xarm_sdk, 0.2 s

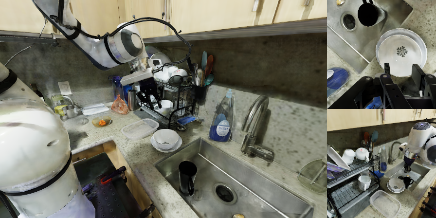R 410 99 268, 21 -26 -94, -50 80 -33, 38. Camera 56 -327 507, 63 66 -41, 73 -68 2
arm.set_servo_cartesian([410.4, 99.0, 268.5, -160.4, 2.0, -147.1])
arm.set_gripper_position(361)

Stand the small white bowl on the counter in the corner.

arm.set_servo_cartesian([411.5, 130.1, 232.4, -158.8, 1.7, -142.1])
arm.set_gripper_position(327)
